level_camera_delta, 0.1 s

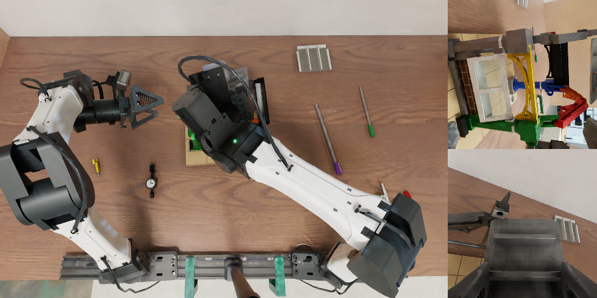R 23 532 331, 18 43 88, 91 -42 2, 50. L -175 620 331, 91 33 25, 36 -93 -8, 90. Camera 784, 0 94 33, 100 0 0

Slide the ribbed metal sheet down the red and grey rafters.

R501519503499502496458 L502502500499500495500
